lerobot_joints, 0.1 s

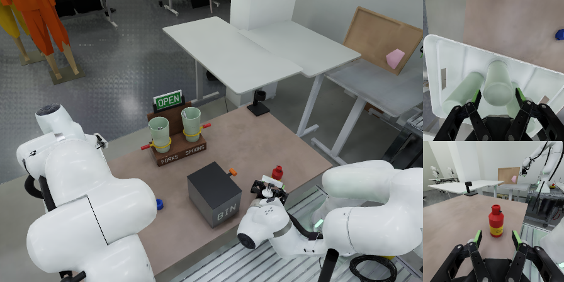R joints -20 -46 104 -149 -9 104 133, 217 -242 56, 47 -84 -27, -87 -49 0, 74. L joints -30 9 32 -110 -5 119 76, 592 417 144, 1 -1 -100, -94 -35 0, 83. Camera -182 337 982, 59 -38 -72, -54 -84 1
{"right_j1.pos": -19.8, "right_j2.pos": -46.2, "right_j3.pos": 103.7, "right_j4.pos": -149.3, "right_j5.pos": -9.3, "right_j6.pos": 104.5, "right_j7.pos": 133.0, "right_grip.pos": 89, "left_j1.pos": -29.8, "left_j2.pos": 8.8, "left_j3.pos": 32.0, "left_j4.pos": -110.4, "left_j5.pos": -5.5, "left_j6.pos": 118.9, "left_j7.pos": 75.9, "left_grip.pos": 100}

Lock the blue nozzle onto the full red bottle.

{"right_j1.pos": -19.9, "right_j2.pos": -46.3, "right_j3.pos": 103.7, "right_j4.pos": -150.0, "right_j5.pos": -9.4, "right_j6.pos": 105.4, "right_j7.pos": 133.0, "right_grip.pos": 89, "left_j1.pos": -30.2, "left_j2.pos": 6.6, "left_j3.pos": 32.1, "left_j4.pos": -106.9, "left_j5.pos": -3.9, "left_j6.pos": 113.5, "left_j7.pos": 73.3, "left_grip.pos": 100}
